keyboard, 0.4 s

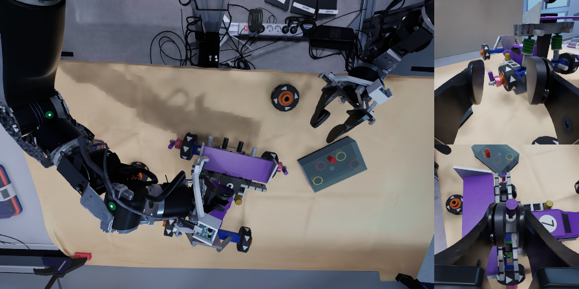R 8 407 -252, 78 56 -28, -33 0 -94, 10. L 221 506 -148, -59 -31 -74, -78 0 62, 44. Camera 679, -2 94 -34, 100 2 0

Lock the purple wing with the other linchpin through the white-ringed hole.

R> x10
